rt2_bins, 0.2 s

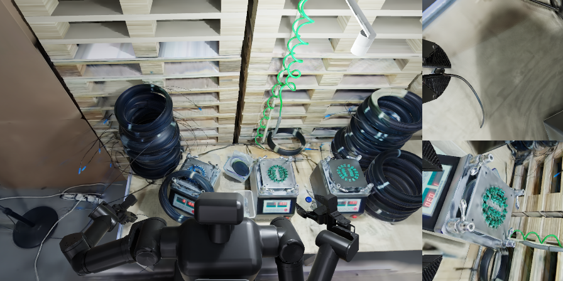R 264 -439 331, 75 31 -58, 37 -93 -2, 105. L 274 474 49, 22 -21 -95, -71 -71 0, 7. Camera -197 29 1518, 57 -1 -82, -1 -100 0

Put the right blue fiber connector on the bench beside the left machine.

0 128 128 128 128 128 128 0 128 128 125 128 128 128 255
